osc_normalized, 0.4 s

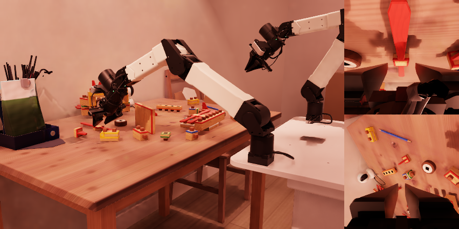R 307 -322 215, 70 9 -71, -69 35 -63, 11. L 655 272 30, 64 -5 -77, 9 100 0, 53. Camera -296 1139 334, 56 -80 -21, -82 -58 0

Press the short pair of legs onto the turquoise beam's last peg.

[0.001, 0.001, 0.002, 0.000, 0.000, 0.000, 0.78, 0.050, 0.001, -0.053, 0.000, -0.004, 0.000, -0.22]
